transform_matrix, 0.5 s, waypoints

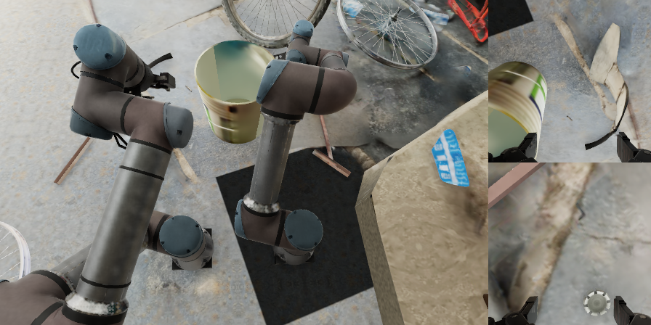R 727 -233 43, 2 10 -99, -76 64 5, 82. L 369 240 441, 49 0 -87, 1 100 0, 87. Camera -186 14 1043, 45 -3 -89, -5 -100 1
right matrix: -0.644 -0.765 0.019 0.727 -0.759 0.642 0.104 -0.233 -0.092 0.052 -0.994 0.043; gripper: 0.082
left matrix: -0.871 0.013 0.491 0.369 0.012 1.000 -0.004 0.240 -0.491 0.002 -0.871 0.441; gripper: 0.087

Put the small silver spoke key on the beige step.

right matrix: -0.246 -0.967 0.062 0.709 -0.939 0.254 0.232 -0.205 -0.241 -0.001 -0.971 0.046
